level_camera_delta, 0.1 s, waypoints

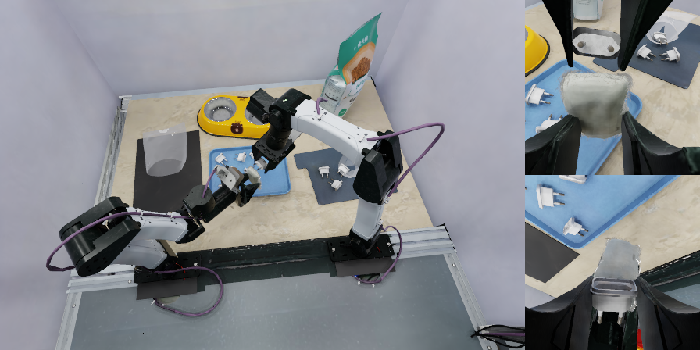R -12 709 433, -17 98 6, 75 17 -64, 39. L -43 749 400, 73 2 68, 68 0 -73, 34. Camera 889, -2 87 49, 100 2 0

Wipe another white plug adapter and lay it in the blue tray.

R504545498490500489461 L500497501501500500466
